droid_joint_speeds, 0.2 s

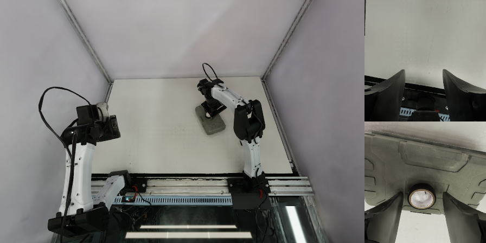R joints 25 125 106 -71 19 84, 393 -143 66, 16 -29 -94, -86 -52 1, 59. L joints 11 53 61 -65 -2 -1, 194 345 205, 56 12 -82, 21 -98 0, 55. Camera -120 2 851, 51 2 -86, 0 -100 -3

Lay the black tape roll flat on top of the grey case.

[-0.01, 0.02, 0.57, -0.69, -0.05, -0.16, 0.29, 0.00, 0.00, 0.00, 0.00, 0.00, 0.00, 0.37]
